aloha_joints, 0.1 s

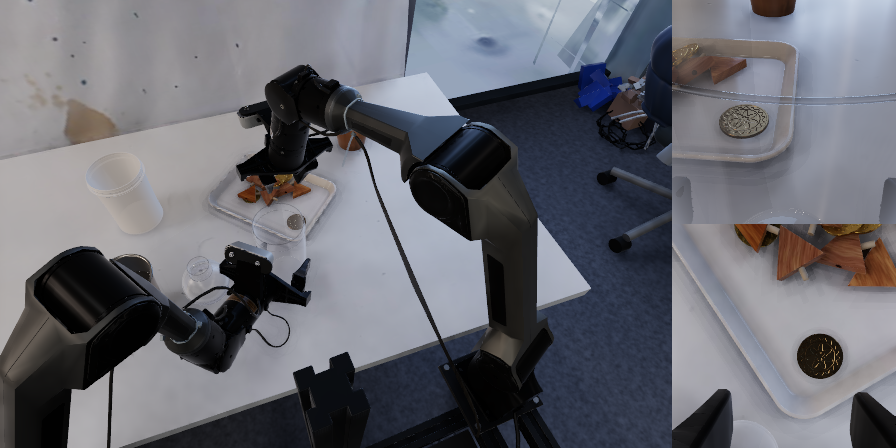R joints 20 114 -96 2 62 16, 402 -78 145, 22 11 -97, 19 -98 -7, 50. L joints -59 123 -38 -16 -63 0, 301 -44 53, 71 -61 -34, -65 -76 -1, 82. Camera -119 -6 718, 56 -19 -81, -31 -95 0
[-1.032, 2.146, -0.665, -0.271, -1.097, 0.000, 0.82, 0.357, 1.986, -1.674, 0.027, 1.081, 0.280, 0.50]

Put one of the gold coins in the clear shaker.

[-1.032, 2.146, -0.665, -0.271, -1.097, 0.000, 0.72, 0.347, 2.073, -1.690, 0.016, 1.108, 0.304, 0.55]
